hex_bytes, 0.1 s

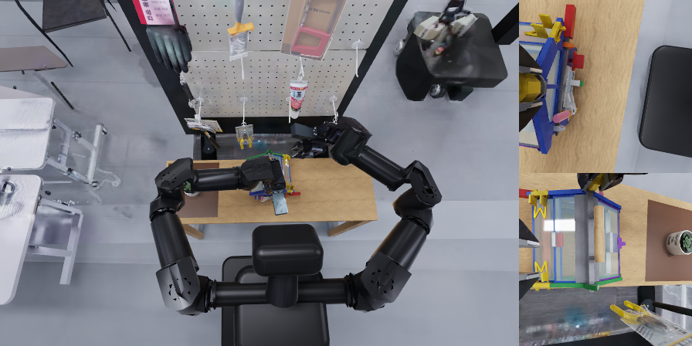R 149 1042 437, -50 87 -3, -5 0 100, 25. L 54 1113 300, 0 100 0, -98 0 -20, 26. Camera 1354, 0 95 32, 100 0 0

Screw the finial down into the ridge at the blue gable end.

800800800800800800C298097FB8018058008EDCB0
